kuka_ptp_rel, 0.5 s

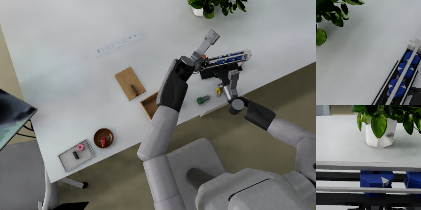R joints 11 43 -44 -84 47 -15 -38, 560 -322 87, 97 -19 -17, -19 -98 1, 25. L joints -81 -6 87 -41 -64 37 -25, 588 -210 217, 28 -65 -71, -92 -40 0, 23. Camera 283 172 1120, 20 -9 -98, -41 -91 0

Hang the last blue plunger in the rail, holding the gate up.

R: PTP_REL {A1 -0.22, A2 0.35, A3 0.15, A4 -0.13, A5 0.26, A6 -0.09, A7 0.18}
R: GRIP(15.1)
L: GRIP(8.6)
